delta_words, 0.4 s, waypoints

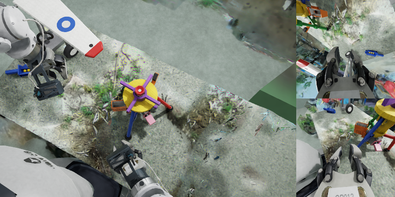R -91 852 152, -50 35 80, 85 0 53, 21. L -268 751 354, 25 97 -2, -94 24 -24, 32. Camera 956, 0 94 34, 100 0 0

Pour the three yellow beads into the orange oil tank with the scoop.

R up 1 away 1 tipaway 0 open 1 L left 92 down 36 away 29 tipnear 11 ccw 25 tipright 4 close 1
